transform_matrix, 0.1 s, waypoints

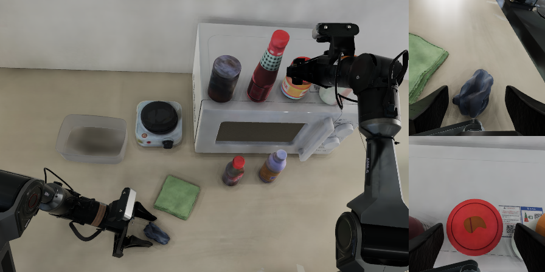R 461 -325 352, 66 4 -75, 5 -100 -1, 82. L 181 46 33, -20 -84 -51, -97 11 19, 63. Camera 0 -4 881, 48 -11 -87, -5 -99 10
right matrix: 0.749 0.046 0.661 0.461 0.027 -0.999 0.039 -0.325 0.662 -0.011 -0.749 0.352; gripper: 0.082
left matrix: 0.103 -0.975 -0.197 0.181 -0.532 0.113 -0.839 0.046 0.840 0.192 -0.507 0.033; gripper: 0.063

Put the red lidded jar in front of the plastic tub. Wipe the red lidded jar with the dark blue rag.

right matrix: 0.743 0.053 0.668 0.473 0.037 -0.999 0.039 -0.321 0.669 -0.005 -0.743 0.344
left matrix: 0.073 -0.972 -0.222 0.182 -0.530 0.151 -0.834 0.040 0.845 0.178 -0.505 0.023; gripper: 0.062
